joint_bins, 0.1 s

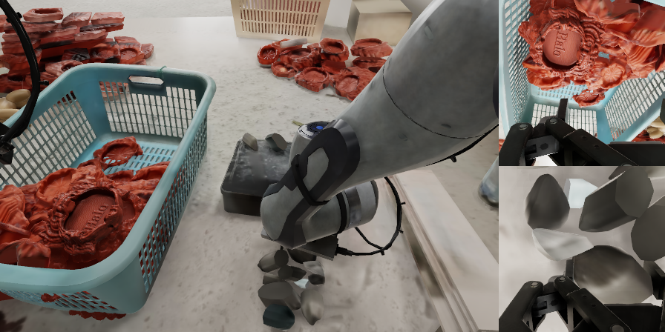R joints 37 21 -10 -139 10 159 41, 444 -100 7, 0 0 -100, 42 91 0, 70. L joints 3 -63 8 -160 5 125 4, 344 366 390, 47 1 -88, -2 100 0, 88. Camera -4 36 672, 75 -4 -66, -5 -100 0

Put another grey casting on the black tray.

129 124 126 127 126 124 130 85 128 128 128 128 128 128 128 255
